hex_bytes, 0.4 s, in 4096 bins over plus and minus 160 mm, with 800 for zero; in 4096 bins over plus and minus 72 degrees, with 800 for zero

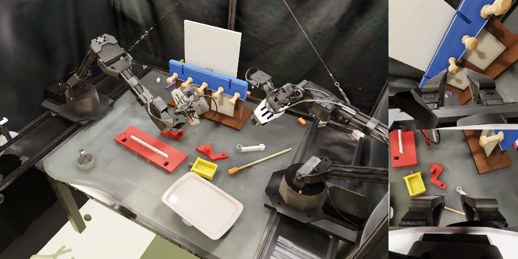R 197 641 745, -39 82 43, 72 -2 70, 24. L 16 704 973, 50 0 86, 50 82 -29, 38. Camera 855, 0 68 74, 100 0 0

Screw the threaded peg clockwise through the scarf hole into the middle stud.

8008008008008008009637FF8038098008018055C1
